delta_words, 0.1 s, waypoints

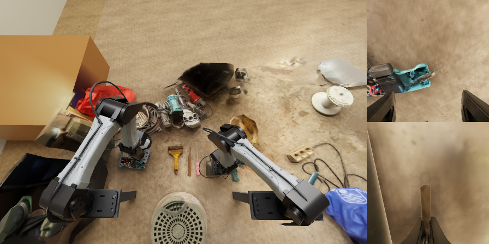R 214 1041 90, 0 100 2, 100 1 -1, 7. L -240 939 151, -1 100 -1, 96 0 -27, 59. Camera 1059, 0 93 37, 100 0 0

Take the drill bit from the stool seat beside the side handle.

R right 4 down 1 near 6 tipnear 1 tipright 1 close 7 L right 0 tipaway 0 open 1
